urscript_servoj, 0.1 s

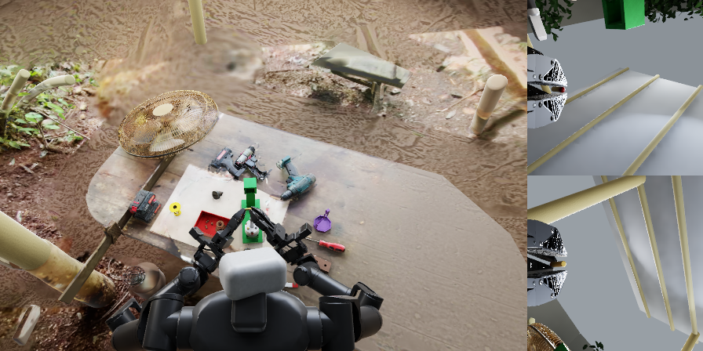R joints -19 -38 59 -102 -82 -34 36, 437 4 261, 48 68 55, 83 -16 -53, 17. L joints -2 42 -39 -115 116 -7 -36, 438 40 255, 65 -57 51, -43 28 86, 7. Camera -123 -17 1357, 55 -2 -83, 0 -100 2
servoj([-0.3352, -0.6640, 1.0367, -1.7814, -1.4394, -0.5962, 0.6220]) # right
rq_move(208) # right
servoj([-0.0365, 0.7297, -0.6867, -2.0120, 2.0230, -0.1208, -0.6225]) # left
rq_move(235) # left

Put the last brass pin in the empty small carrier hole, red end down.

servoj([-0.3367, -0.6612, 1.0364, -1.7751, -1.4393, -0.5965, 0.6255]) # right
rq_move(255) # right
rq_move(255) # left
